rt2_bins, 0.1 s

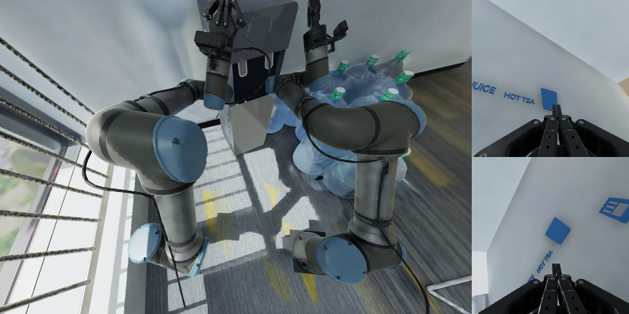R 792 -209 925, 60 29 75, 80 -27 -53, 0. L 628 56 972, 57 -19 80, -24 -97 -6, 0. Camera 53 -8 1061, 48 7 -87, 7 -100 -4

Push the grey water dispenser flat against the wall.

0 113 133 121 126 114 110 255 128 140 123 135 123 115 255
